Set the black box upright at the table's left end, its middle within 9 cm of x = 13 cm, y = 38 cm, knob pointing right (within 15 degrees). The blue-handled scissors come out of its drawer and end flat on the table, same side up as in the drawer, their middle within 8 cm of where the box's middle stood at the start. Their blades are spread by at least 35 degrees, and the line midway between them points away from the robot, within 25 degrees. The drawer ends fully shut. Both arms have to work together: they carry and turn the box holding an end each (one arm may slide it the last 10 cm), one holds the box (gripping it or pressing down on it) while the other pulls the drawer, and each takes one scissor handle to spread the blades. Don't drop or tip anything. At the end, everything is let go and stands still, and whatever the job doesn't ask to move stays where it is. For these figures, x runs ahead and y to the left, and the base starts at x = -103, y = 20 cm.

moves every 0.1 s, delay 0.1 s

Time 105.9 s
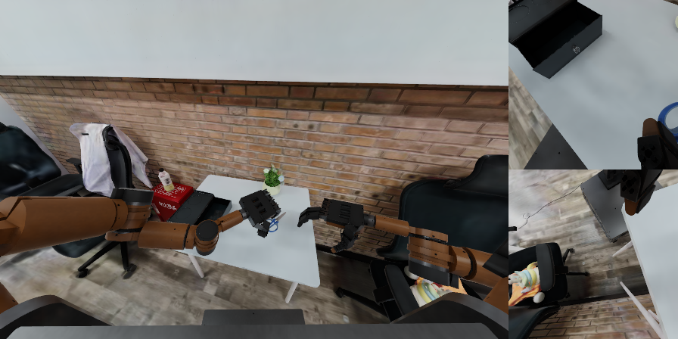C534 R578647334493596473535477409131e688603267 L514652357494599509533493594053e394607319 E500534

L489510502500497500500
L489511501500498500500
L490510501500498500500
L490510502500497500500
L490509501
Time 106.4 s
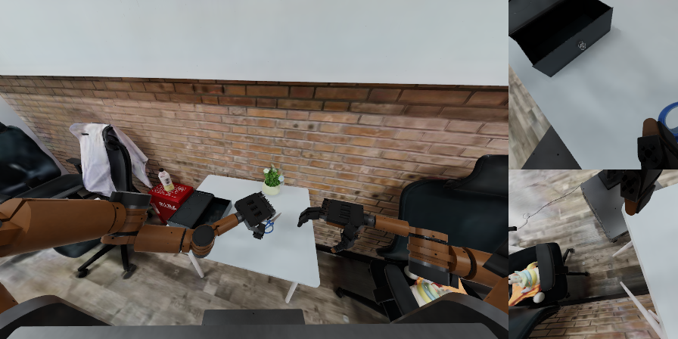C534 R578647334493596473535477409131e688603267 L509657358494599509529493596053e390610318 E500534

L489510501500498500500
L490510501500497501500
L491510501500497500500
L491509501
L489510502500498500500
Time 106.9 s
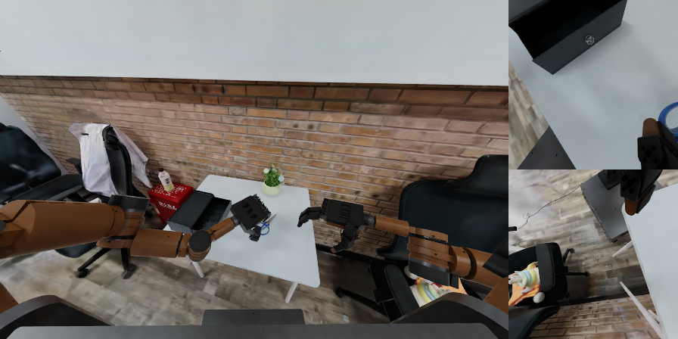C534 R578647334493596473535477409131e688603267 L503662358494599509525493597053e387612316 E500534

L489510501500497501500
L490511501
L493508500500498500500
L493508501e496507494
L492510500500498500500
